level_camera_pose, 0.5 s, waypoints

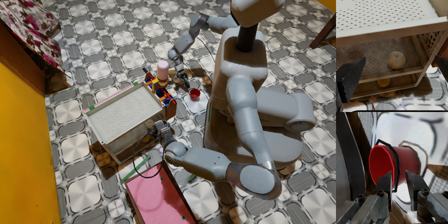R 173 1280 982, 44 63 -64, -44 78 45, 19. L -74 968 477, -37 56 74, 89 0 45, 87. Camera 1366, 0 87 50, 100 0 0
R543820496544563436456578545019 L481742369463556574589500545087

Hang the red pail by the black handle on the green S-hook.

R545823493544563436455577545016 L481742369463556574589500545088
